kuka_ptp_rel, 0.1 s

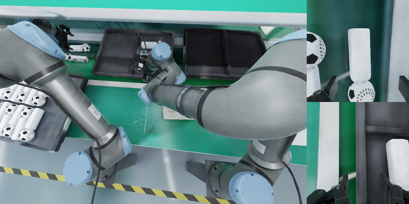R joints -41 -122 -105 -18 95 -42, 535 146 56, 21 38 -90, 98 -1 22, 51. L joints -49 -132 -78 -42 75 -52, 736 676 83, 40 -1 -92, 92 0 40, 88. Camera 82 5 760, 36 9 -93, 11 -99 -5

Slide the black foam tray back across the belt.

R: PTP_REL {A1 0.10, A2 -0.33, A3 0.29, A4 -0.22, A5 -0.09, A6 0.08}
R: GRIP(46.0)
L: GRIP(87.5)
